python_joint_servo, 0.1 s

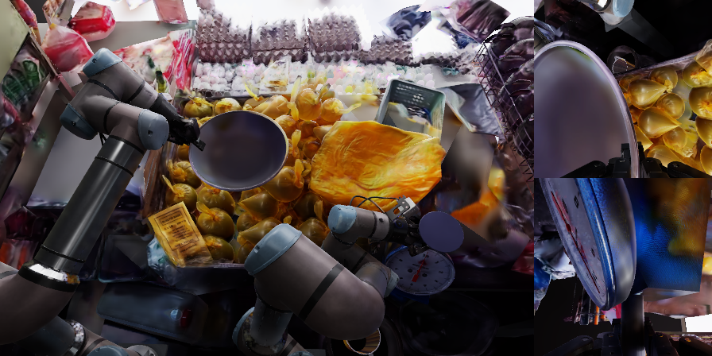R joints 50 -75 133 -207 -137 24, 363 -637 143, -3 -94 -33, 100 -3 0, 24. L joints 70 -80 70 -85 -124 -11, 541 31 346, -12 -56 -82, 14 81 -57, 8. Camera 3 -206 1075, 51 6 -86, 3 -100 -5
right.servo_j([0.871, -1.303, 2.314, -3.618, -2.396, 0.428])
right.gripper.move(0.024)
left.servo_j([1.215, -1.391, 1.219, -1.489, -2.172, -0.193])
left.gripper.move(0.008)

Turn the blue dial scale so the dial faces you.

right.servo_j([0.872, -1.302, 2.314, -3.619, -2.398, 0.428])
right.gripper.move(0.005)
left.gripper.move(0.000)
